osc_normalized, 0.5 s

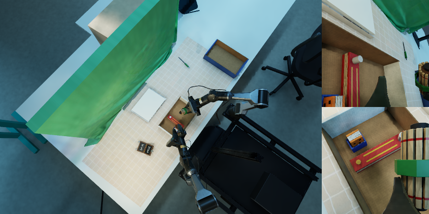R 297 -43 151, 29 57 -77, 88 -48 -3, 36. L 278 111 166, 73 -57 -37, -5 -59 81, 62. Camera 319 238 1218, 13 -16 -98, -78 -63 0

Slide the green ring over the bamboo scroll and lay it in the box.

[-0.062, -0.076, -0.046, -0.092, 0.069, -0.369, 1.00, 0.007, 0.362, -0.089, 0.340, 0.007, 0.159, -0.14]
